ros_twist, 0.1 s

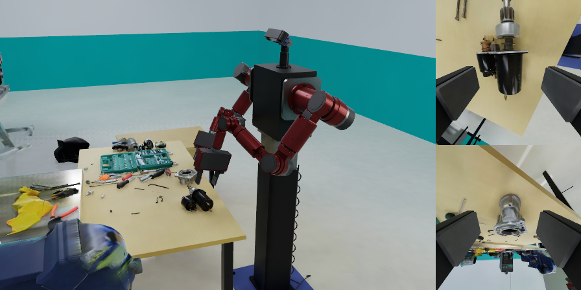R 370 -160 87, 50 28 -82, -49 87 0, 65. L 448 162 118, 28 -6 -96, -95 -15 -27, 73. Camera 941 1681 872, -32 -88 -34, -94 34 0

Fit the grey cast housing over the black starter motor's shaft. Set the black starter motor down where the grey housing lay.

right_twist: {linear: {x: 0.028, y: 0.027, z: -0.043}, angular: {x: 0.00, y: 0.00, z: 0.00}}
right_gripper: {position: 0.064}
left_twist: {linear: {x: 0.013, y: 0.025, z: -0.060}, angular: {x: 0.01, y: -0.46, z: -0.04}}
left_gripper: {position: 0.072}
